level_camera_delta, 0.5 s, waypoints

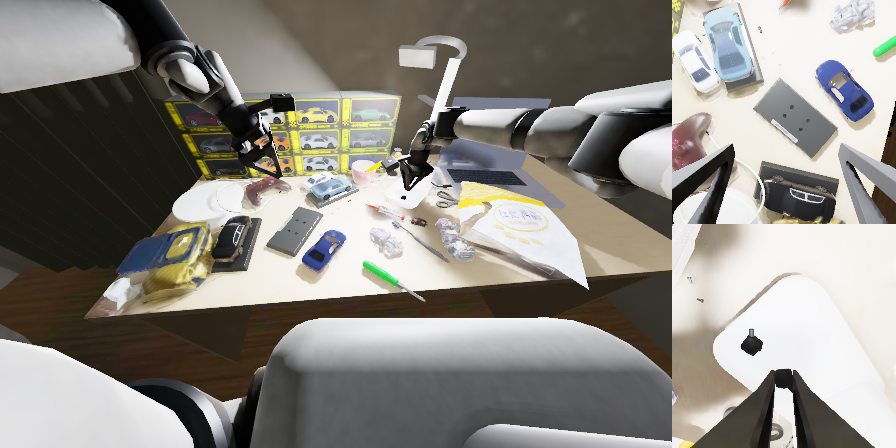R 249 373 543, -1 100 -1, -20 1 98, 15. L -140 214 403, 41 91 12, 31 -1 -95, 89. Base. Camera 419, 0 72 70, 100 0 0

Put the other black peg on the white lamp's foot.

R499509500500500501515 L500500500500500500500 B500500500
